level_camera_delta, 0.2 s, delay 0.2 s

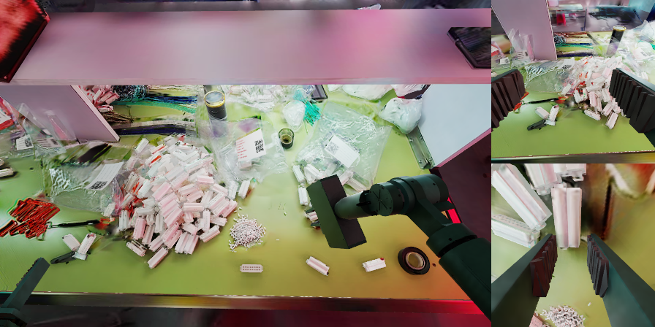R 177 630 189, -11 97 20, 30 22 -93, 29. L -381 396 39, 3 38 92, 100 2 -4, 80. Camera 658, -2 87 50, 100 2 0

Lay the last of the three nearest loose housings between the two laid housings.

R502507504501500499471 L500500500500500500500
